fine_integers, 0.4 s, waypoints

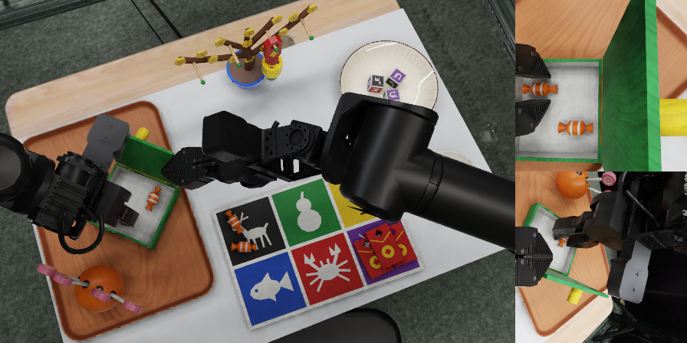R 354 165 135, 2 79 -62, 100 -2 0, 0. L 311 281 31, 5 10 -99, -38 -92 -11, 27. Camera 150 39 877, 26 0 -96, -1 -100 0
35389,16527,13543,-16972,-16676,-8274,0,31123,28104,3077,-29790,5954,-424,2736

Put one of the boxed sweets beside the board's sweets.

35383,16551,13544,-16974,-16662,-8274,0,31141,28112,2722,-29738,5821,-381,0
